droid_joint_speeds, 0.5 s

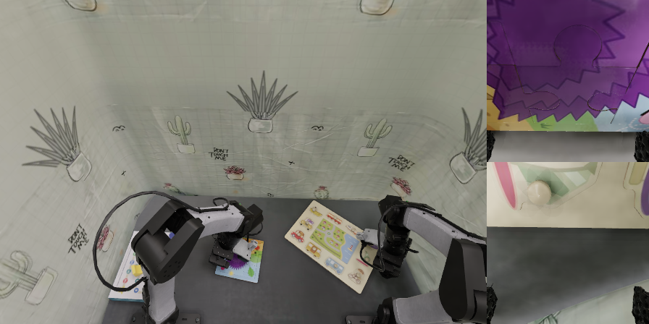R joints -10 84 46 -61 15 -59, 174 -384 49, -20 -23 -95, 76 -65 0, 94. L joints -43 107 61 -57 -18 56, 227 174 14, 6 37 -93, -98 18 1, 94. Camera -106 79 825, 68 1 -73, 1 -100 -1

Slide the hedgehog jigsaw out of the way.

[-0.01, 0.06, 0.00, 0.03, 0.00, -0.01, 0.00, -0.31, 0.24, 0.35, -0.12, -0.05, 0.03, 0.00]
